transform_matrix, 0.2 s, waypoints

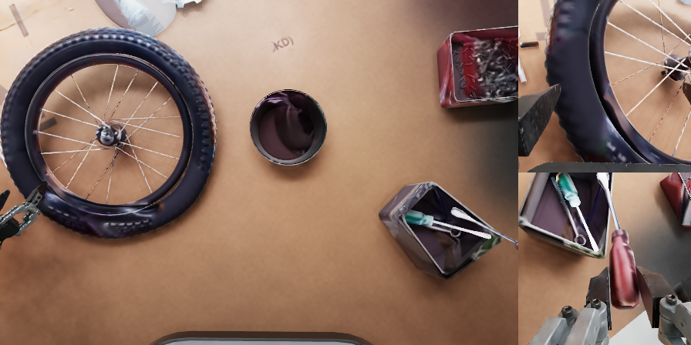R 202 -444 248, 46 3 -89, 80 -46 40, 23. L 334 444 127, 76 -11 -64, 16 -93 34, 96. Camera 294 3 847, 9 0 -100, 0 -100 0
right matrix: 0.390 0.796 0.463 0.202 0.890 -0.455 0.034 -0.444 0.238 0.399 -0.886 0.248; gripper: 0.023
left matrix: 0.633 0.158 0.758 0.334 0.360 -0.927 -0.108 0.444 0.686 0.341 -0.643 0.127; gripper: 0.096

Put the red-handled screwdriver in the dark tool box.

right matrix: 0.390 0.796 0.463 0.202 0.890 -0.455 0.035 -0.444 0.238 0.398 -0.886 0.248; gripper: 0.000
left matrix: 0.619 0.207 0.758 0.337 0.408 -0.909 -0.085 0.460 0.671 0.362 -0.647 0.118
